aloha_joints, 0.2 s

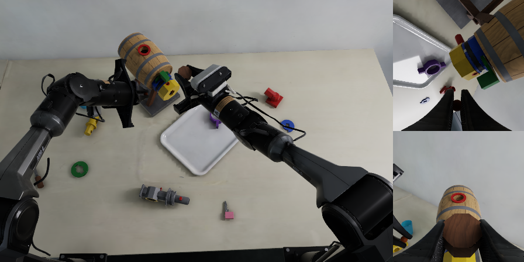R joints 33 104 -65 -15 -27 14, 437 15 288, 76 64 -11, 64 -77 -1, 33. L joints -10 100 -78 -36 44 -78, 422 129 225, 46 -48 -75, 87 8 48, 9. Camera 2 -4 857, 44 -1 -90, -3 -100 0
[-0.174, 1.747, -1.363, -0.628, 0.763, -1.368, 0.09, 0.581, 1.811, -1.127, -0.258, -0.477, 0.241, 0.33]

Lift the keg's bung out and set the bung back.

[-0.198, 1.786, -1.436, -0.524, 0.760, -1.268, 0.00, 0.585, 1.798, -1.119, -0.250, -0.497, 0.229, 0.20]
